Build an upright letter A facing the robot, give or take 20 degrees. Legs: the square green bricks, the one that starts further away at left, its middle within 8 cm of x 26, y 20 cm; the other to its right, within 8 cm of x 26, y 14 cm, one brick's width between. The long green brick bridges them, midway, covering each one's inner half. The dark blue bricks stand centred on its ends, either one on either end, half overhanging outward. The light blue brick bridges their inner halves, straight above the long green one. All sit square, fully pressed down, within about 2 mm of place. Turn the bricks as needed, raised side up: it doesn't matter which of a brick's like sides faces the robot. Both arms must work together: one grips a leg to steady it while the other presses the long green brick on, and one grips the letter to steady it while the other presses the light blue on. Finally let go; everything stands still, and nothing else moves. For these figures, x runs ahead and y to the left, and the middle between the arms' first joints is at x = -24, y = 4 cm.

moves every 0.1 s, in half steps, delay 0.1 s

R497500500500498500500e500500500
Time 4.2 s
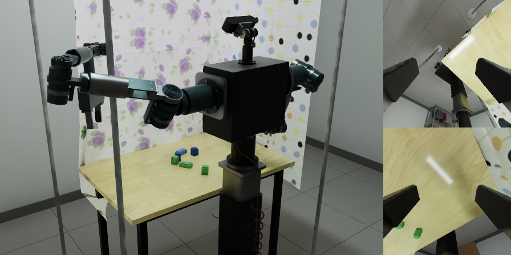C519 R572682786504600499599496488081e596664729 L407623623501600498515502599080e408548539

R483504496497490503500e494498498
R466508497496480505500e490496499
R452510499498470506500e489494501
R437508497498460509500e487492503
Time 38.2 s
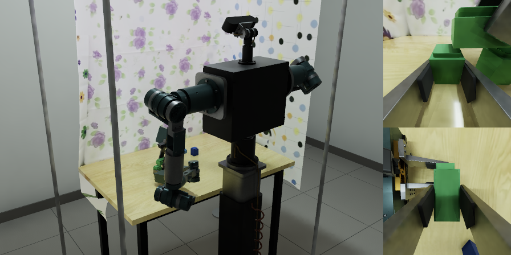C519 R465705714471593476436500577031e572645730 L459715708437522574576501565031e476675577

Re502496510
Re502496510
hold
hold
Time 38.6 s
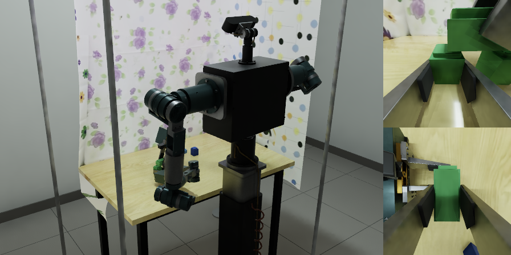C519 R465705713471592475436500577031e572644731 L459715708437522574576501565031e476675577

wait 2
R500502500
hold
R499502502
R499504502
R500506500e503494513
R502506501e504494517
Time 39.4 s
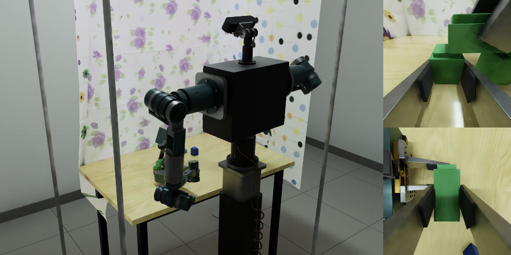C519 R465706712470592475436500577031e572644731 L459715708437522574576501565031e476675577

R505504504
R505504504
R503506503
R502508501
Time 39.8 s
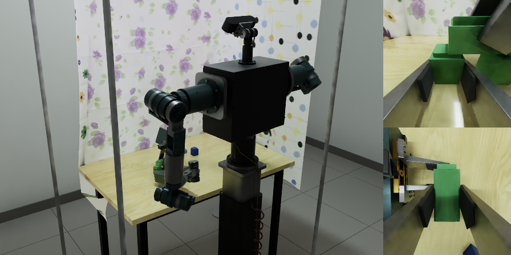C519 R465706713470592475436500577031e572643733 L459715708437522574576501565031e476675577

R500508500
R503508500
R504510501
R502508501e502496510
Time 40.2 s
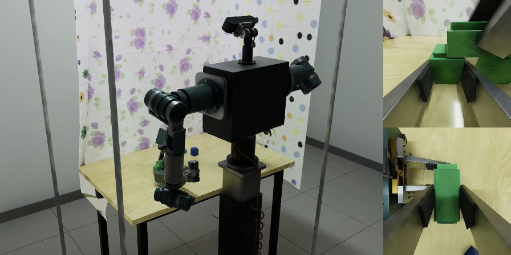C519 R465707713470592475436500577031e573643733 L459715708437522574576501565031e476675577

Re501494511
R502502504
hold
hold
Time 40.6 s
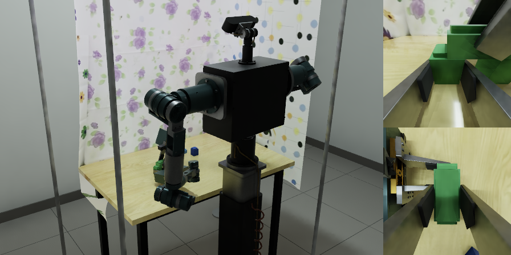C519 R465707713470592475436500576031e573643734 L459715708437522574576501565031e476675577

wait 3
R500500500500502500524
R498496499500502500524
R500500500501500498515
hold
R498470499
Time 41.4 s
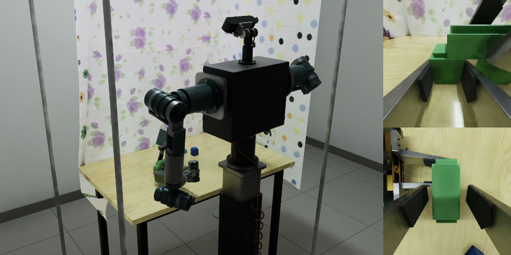C519 R466709714471593476436500577054e573642734 L459715708437522574576501565031e476675577

R500440500
R497436500
R496448502
R497472500
